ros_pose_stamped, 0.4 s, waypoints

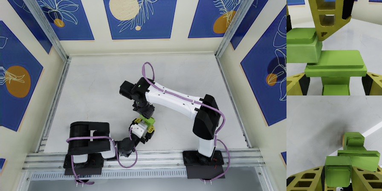R 204 -8 138, 6 -4 -100, -60 -80 -1, 31. L 167 -21 90, 80 -59 -12, -60 -80 -1, 63. Camera -112 -6 851, 51 0 -86, -2 -100 -1
right_pose: {position: {x: 0.2036, y: -0.0085, z: 0.1379}, orientation: {x: 0.947, y: -0.319, z: 0.037, w: 0.010}}
right_gripper: {position: 0.0308}
left_pose: {position: {x: 0.1674, y: -0.0211, z: 0.0904}, orientation: {x: 0.711, y: -0.238, z: 0.629, w: 0.205}}
left_gripper: {position: 0.0628}

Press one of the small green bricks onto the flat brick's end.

right_pose: {position: {x: 0.2038, y: -0.0083, z: 0.1351}, orientation: {x: 0.947, y: -0.319, z: 0.036, w: 0.009}}
right_gripper: {position: 0.0185}
left_pose: {position: {x: 0.1675, y: -0.0208, z: 0.0906}, orientation: {x: 0.711, y: -0.238, z: 0.629, w: 0.205}}
left_gripper: {position: 0.0552}
